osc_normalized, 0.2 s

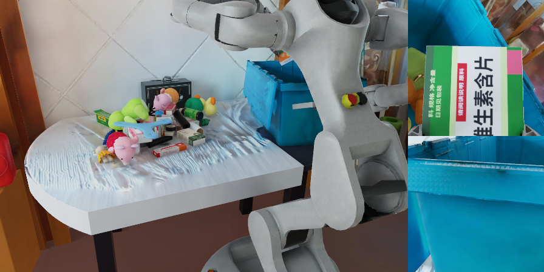R 290 -256 218, 94 0 -34, 0 -100 -1, 119. L 496 -284 419, 18 -78 -60, -62 -57 54, 81. Camera -747 648 611, 85 -36 -38, -39 -92 1

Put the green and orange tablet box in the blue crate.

[0.000, 0.000, 0.000, 0.000, 0.000, 0.000, -0.98, -0.026, -0.076, -0.030, -0.013, -0.003, -0.006, -0.18]
